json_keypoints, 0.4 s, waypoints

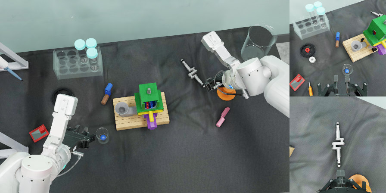R 615 -198 65, 45 22 -86, 47 -89 2, 0. L 447 204 173, 66 -26 -71, -38 -93 0, 15. Camera 86 69 1083, 44 -5 -90, -11 -99 0
{"right": {"points": [561.0, -224.5, 168.1, 610.8, -189.1, 64.3, 620.1, -206.8, 64.7]}, "left": {"points": [367.6, 235.3, 257.3, 439.9, 187.3, 172.6, 453.2, 220.1, 172.8]}}

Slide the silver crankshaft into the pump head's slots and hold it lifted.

{"right": {"points": [561.7, -222.1, 155.1, 610.4, -187.1, 50.7, 619.7, -204.8, 51.0]}, "left": {"points": [367.6, 235.4, 257.5, 440.0, 187.7, 172.8, 453.1, 219.8, 172.9]}}
